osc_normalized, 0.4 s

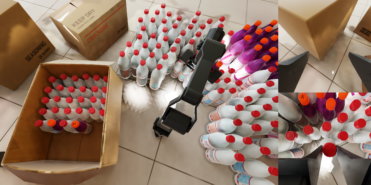R 224 -614 209, 20 -33 -92, -85 -53 1, 25. L 348 397 287, 76 0 -64, 0 -100 -1, 86. Camera -72 -260 757, 39 -8 -92, -18 -98 1

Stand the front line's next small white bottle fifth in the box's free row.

[0.048, 0.187, 0.597, -0.114, -0.104, 0.280, 0.71, 0.000, 0.000, 0.000, 0.000, 0.000, 0.000, -1.00]
